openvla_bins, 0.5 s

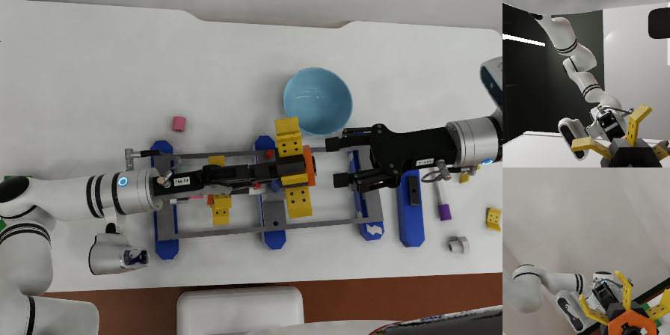R 115 -8 561, -98 15 10, -4 -74 68, 56. L 10 10 566, 98 -14 -10, 13 19 97, 22. Camera 892, 17 -23 -96

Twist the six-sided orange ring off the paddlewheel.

113 129 129 126 129 128 252 128 128 128 128 128 128 0
